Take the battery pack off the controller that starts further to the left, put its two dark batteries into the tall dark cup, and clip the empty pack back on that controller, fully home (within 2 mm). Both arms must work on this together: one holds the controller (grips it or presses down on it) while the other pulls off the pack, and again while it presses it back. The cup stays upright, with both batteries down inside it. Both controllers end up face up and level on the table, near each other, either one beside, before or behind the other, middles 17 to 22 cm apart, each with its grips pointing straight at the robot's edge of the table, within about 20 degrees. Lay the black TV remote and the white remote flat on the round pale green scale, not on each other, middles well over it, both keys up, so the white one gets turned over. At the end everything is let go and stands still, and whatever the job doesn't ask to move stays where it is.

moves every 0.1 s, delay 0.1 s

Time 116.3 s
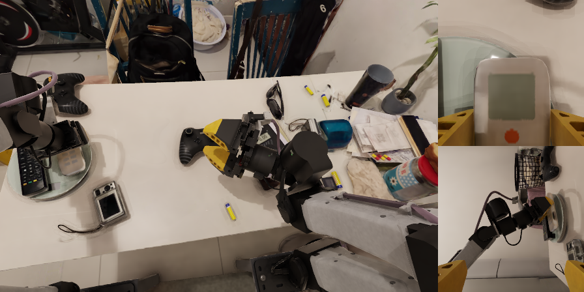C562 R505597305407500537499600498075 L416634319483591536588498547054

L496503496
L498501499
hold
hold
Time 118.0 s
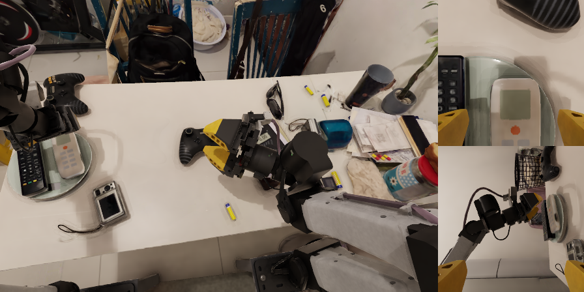C562 R505597305407500537499600498075 L411623323482592534588500548070

L488486539501506499508
L486484543502506499500
L490484533502505500500
L490484534503505500508
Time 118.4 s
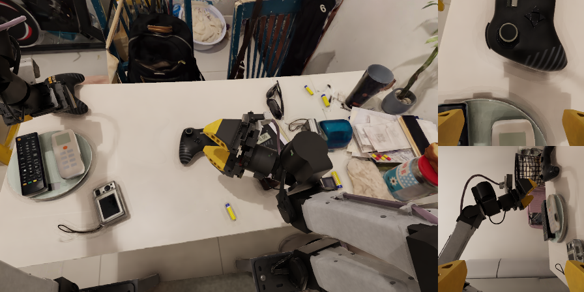C562 R505597305407500537499600498075 L407620335483592534590500544077

L489483536502506499508
L486483542502506499500
L490486533502505499500
L491487533503505499508
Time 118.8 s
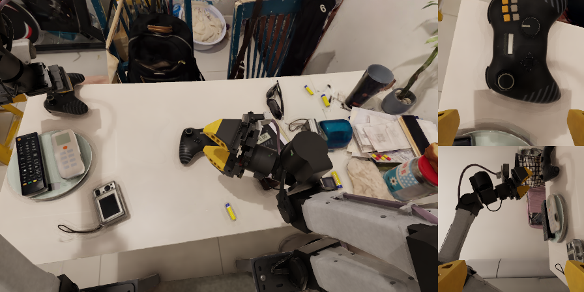C562 R505597305407500537499600498075 L402617347485592535592500540085

L491486533502505499508
L490486535503505500500
L492489530503505500500
L496491520502504499500
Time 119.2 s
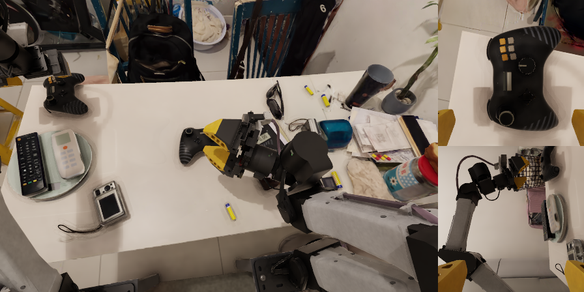C562 R505597305407500537499600498075 L398615357486592536593500536092

L499498512500503498500
L500503507
L501506506499501498500
L501506504
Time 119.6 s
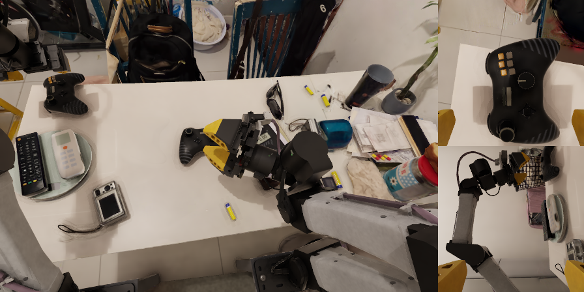C562 R505597305407500537499600498075 L397616360487593535594500534092

L501504504499501498500
L502503504499501498500
L501503504499501498500
L501504504
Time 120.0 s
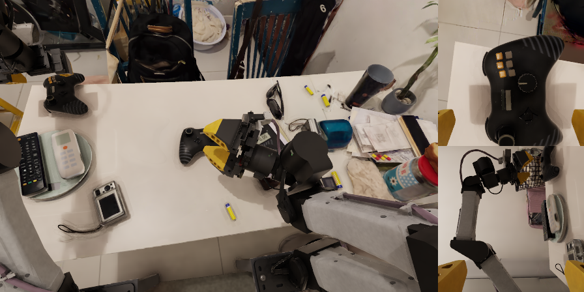C562 R505597305407500537499600498075 L397620361488594532594500534092

L502501504
L502497503
L502495503
L502495503
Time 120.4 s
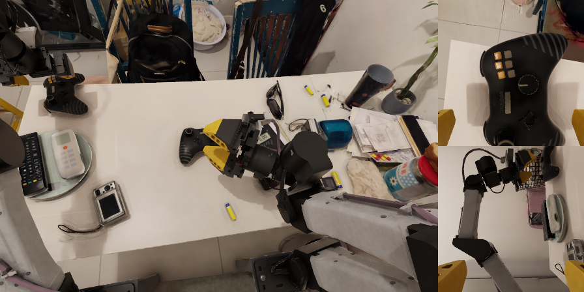C562 R505597305407500537499600498075 L397622361489595531594500534092

L502495503
L502495503
L502495503
L501496502
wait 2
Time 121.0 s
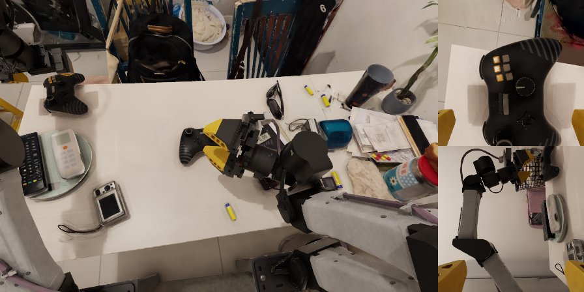C562 R505597305407500537499600498075 L397620362490594533594499533092

L501502499
hold
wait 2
R498487507499496500500 L502511498497499499500
R496474514498493500500 L503521496495498498500
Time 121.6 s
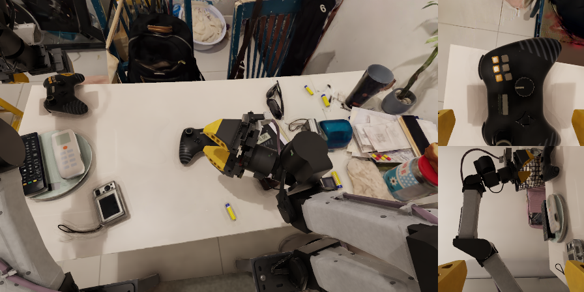C562 R505598305407501537500600496075 L397620362490594532594499533092

R493456521501489501500 L504530495494497498500
R494458515505491502500 L504524496495497498500
R494460512505490502494 L503524497496498498500
R494461513502488502494 L502525499496498499500
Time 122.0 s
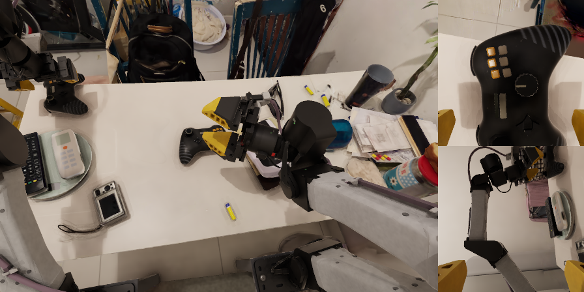C562 R504590311405504530501600492074 L398626360492596527594498534092

R493453519502487502488 L502530499495498499500
R494465514502489502488 L502526499496498499500
R494469513500489501488 L502520500497498499500
R494468515498488500490 L502512501
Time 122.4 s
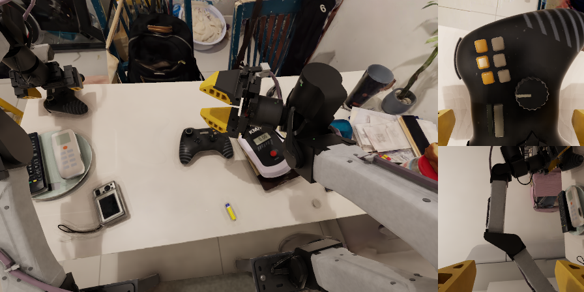C562 R502578316402502521500600492059 L398634360493597523594498534092

R493459521500487501494 L502512502
R495467514503490502500 L502510502
R495469513502490502500 L503511499
R495469516498488501500 L502510498
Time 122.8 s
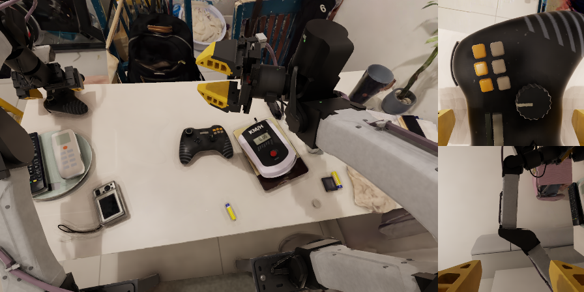C562 R500568321401502511501599490052 L398635360493597524594498534092

R494461522498487501500 L502509498
R496470515501490501500 L503508499
R498483506503493501500 L503507499
R499493502502496501500 L502505499
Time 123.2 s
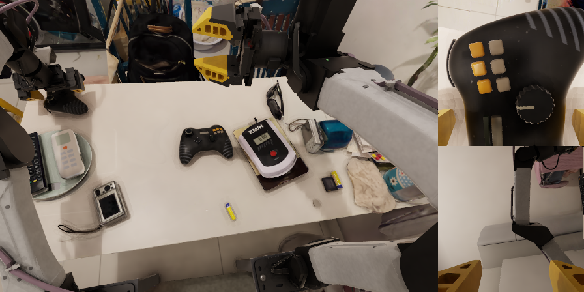C562 R499559327400502502502599486052 L398636360493597523594498535092

R499497503502497501500 L500502500
R499497505
R499497505
R500497504
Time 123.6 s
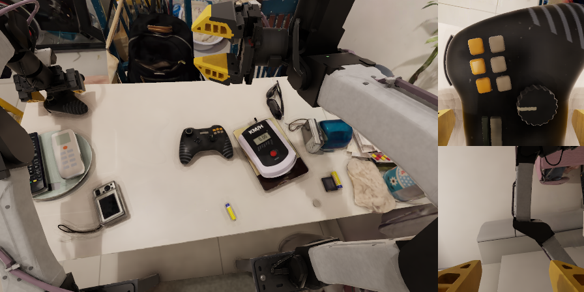C562 R498558327400501499502599486052 L398637360493597523593498536092

R500497502
R500497501
hold
hold
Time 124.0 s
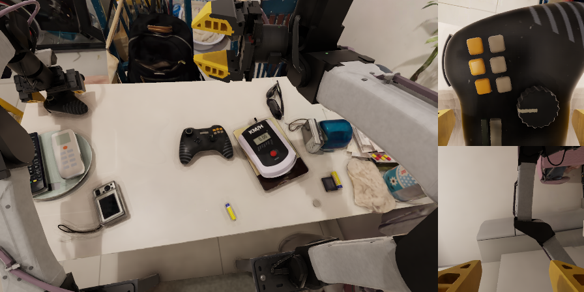C562 R498557327400501498501599488052 L398637360493597522593498536092

L501500500499501500491
L501500500499501500491
hold
L500494502
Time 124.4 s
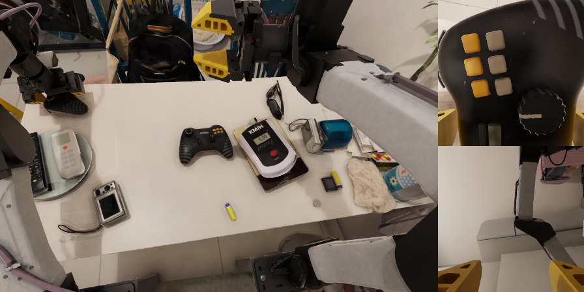C562 R498558327400501498501599488052 L398639359494598521593498536084

L500491503
L500493502
L501497500501500500460
L501498500501500500460
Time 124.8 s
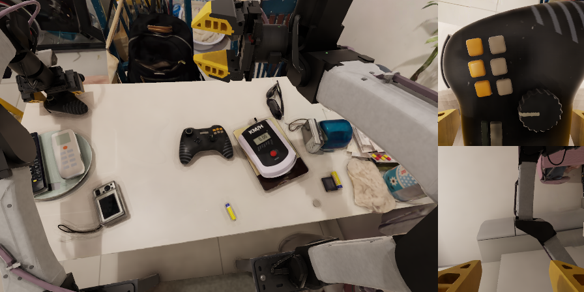C562 R498557327400501498501599488052 L398638360494597522593498536077

L500499500500500501460
L500498500500500500460
L500498500500500500460
L503486493
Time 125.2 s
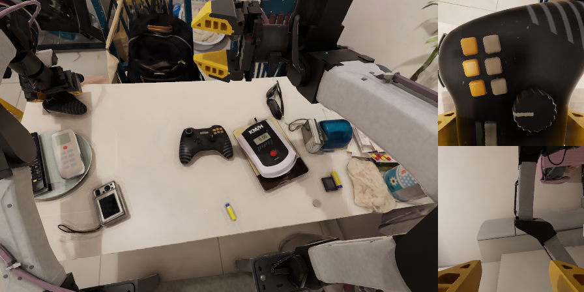C562 R498557327400501498501599488051 L398638360494597521593498536071

L506473485
L509461478
L507460484
L510450488509501501490
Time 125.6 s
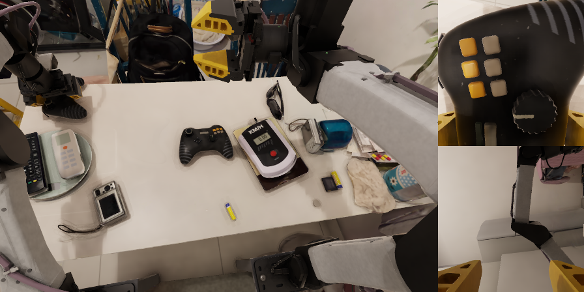C562 R498557327400501498501599488051 L400636354495598517593498536071

L515444489514502500490
L516445491514502499490
L523443495520503496490
L531448497525504494490
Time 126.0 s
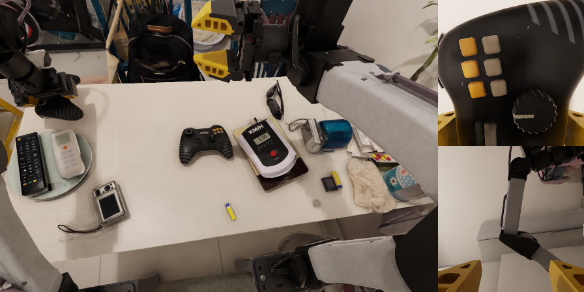C562 R498557327400501498501599488051 L403627349494597524593497536071

L528459495518504493490
L532458494519505492490
L534457496523505491490
L529463495518504492490
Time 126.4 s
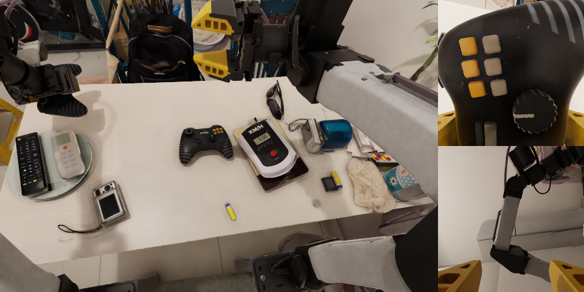C562 R498557327400501498501599488051 L410619347499591542594487530071

L532457495520506491490
L534455497524508490490
L529462495518506491490
L533459494519508490490
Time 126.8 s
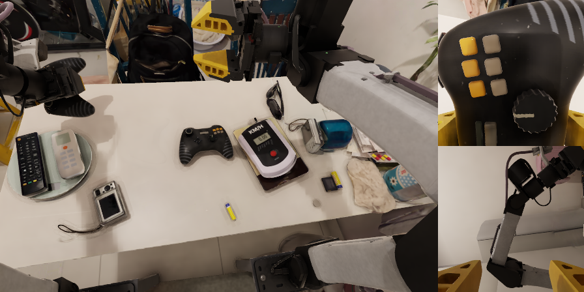C562 R498557327400501498501599488051 L418613344507582556594477523071

L537457494523509490490
L531463494518508491490
L534459492519510490490
L537457493522511489490
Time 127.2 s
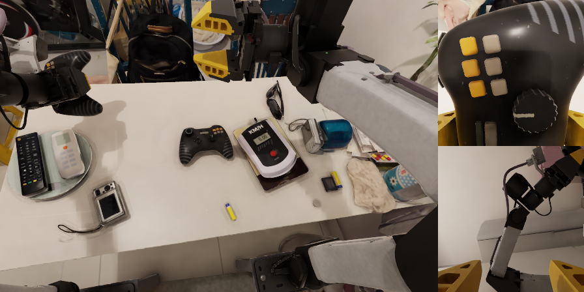C562 R498557327400501498501599488051 L425606342515571568594468513071

L543455488523514488490
L547452487524516487490
L548453485524518487490
L548455483523518487490
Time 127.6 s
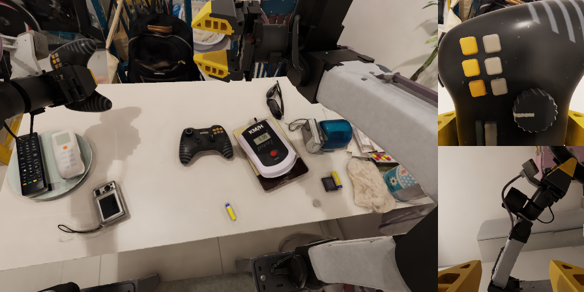C562 R498557327400501498501599488051 L435597339527553580591459496071

L548457482522519487490
L548457481521521488490
L547458479520522489490
L547459478519522490490
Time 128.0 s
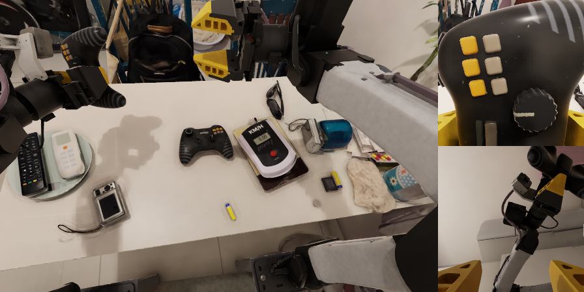C562 R498557327400501498501599488051 L447587336544530585585455472071

L547461476518522491490
L547462475518523491490
L545464475517523492490
L544466475516523493490
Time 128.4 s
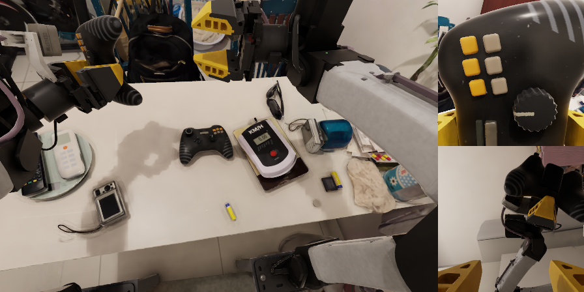C562 R498557327400501498501599488051 L460576331561507579574459446071

L543470475514523495490
L542475477513523496490
L538483480510521497490
L533488484507518498490
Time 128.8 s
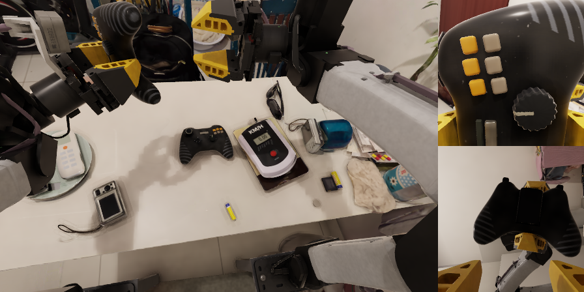C562 R498557327400501498501599488051 L473564323578488562557472423071

L526489487506515499490
L516490491504510499490
L513488493504508499490
L512485494506507499490
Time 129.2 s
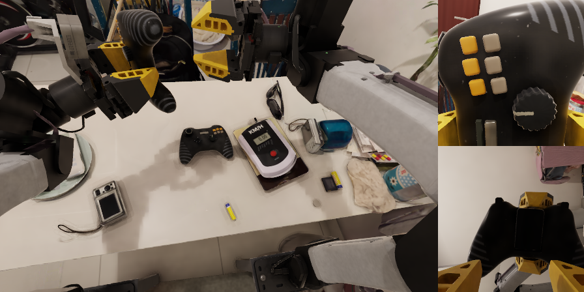C562 R498557327400501498501599488051 L481563319585484549545476414071

L512484495507507499490
L510484497506506500490
L509483498506505500490
L509482497507505500490
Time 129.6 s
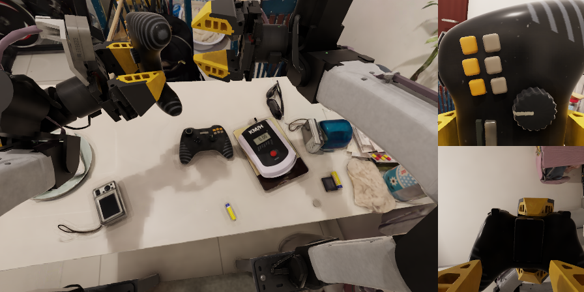C562 R498557327400501498501599488051 L484562317588482543540479411071

L508482497507505499490
L508483498507505499490
L506485499505503499490
L503486500503502500490
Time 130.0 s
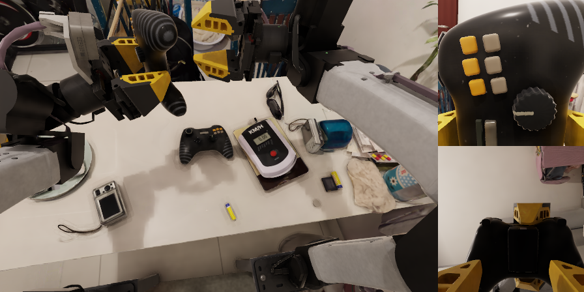C562 R498557327400501498501599488051 L487561316590480538535483408071

L501486500503501500490
L500486501504500499490
L500486501504500499490
L500486501504500499490
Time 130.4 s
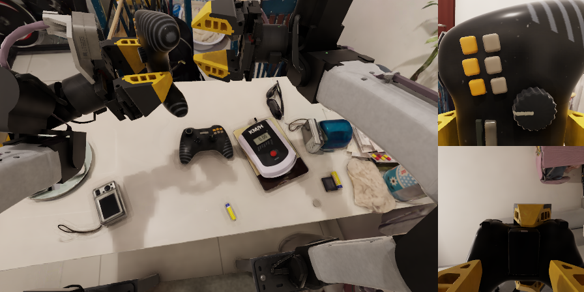C562 R498557327400501498501599488051 L487560316591480537534483407071

L500488501503500499490
L500493500
L500496500
L500498500
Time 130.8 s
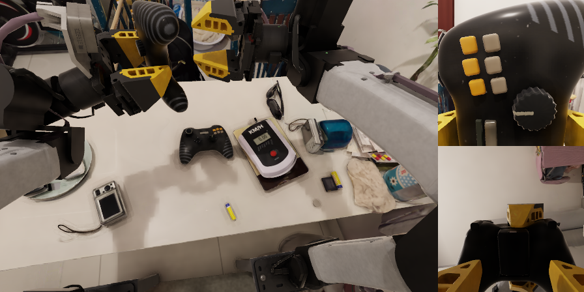C562 R498557327400501498501599488051 L487558316591478536534485407071

L500498500
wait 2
R494499498500501499500
R488498496500502498500
R486497495501502498500
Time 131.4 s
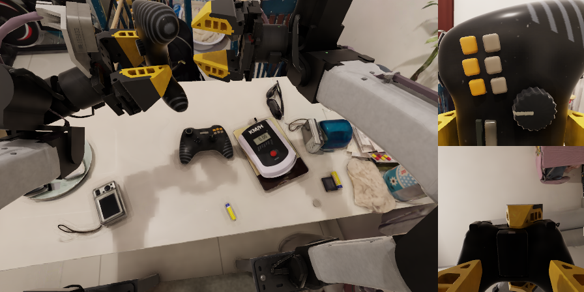C562 R498558328400501499502599486051 L487558316591478536533485407071

R487495494503501499500
R488493494504501499500
R489492493504501499500
R488491492504501499500
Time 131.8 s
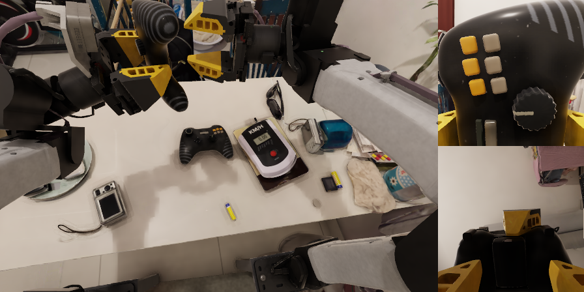C562 R495558328400503501503599485051 L487557316591478536534485407071

R488491491504500499500
R489491490504500499500
R490490490505500499500
R492490491504500499500
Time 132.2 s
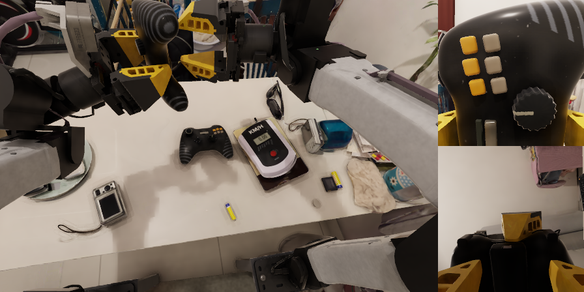C562 R492559328400505502505599485051 L487557316591478536534485407071

R495489491505500500500
R497489492505500501500
R497490491504499501500
R497491490504499501500
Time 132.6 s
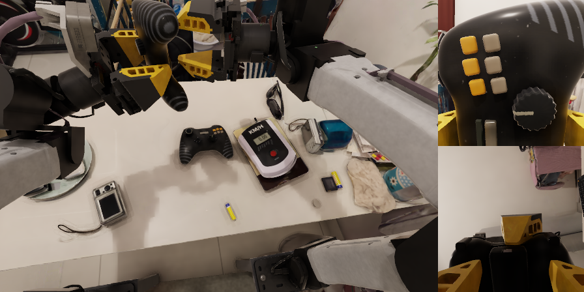C562 R492558328400506503505599485051 L487557316591478536534485407071

R497492490503499500500
R498493492503499500500
R499497495
hold
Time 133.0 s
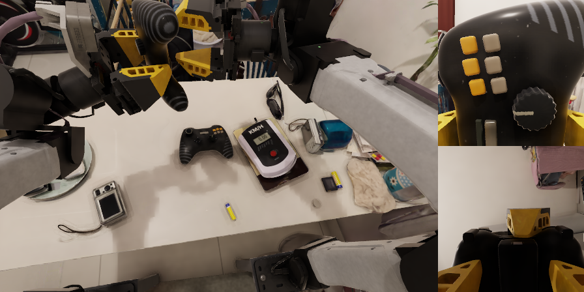C562 R491556326400505502505599488051 L487557316591478536534485407071

hold
hold
hold
hold
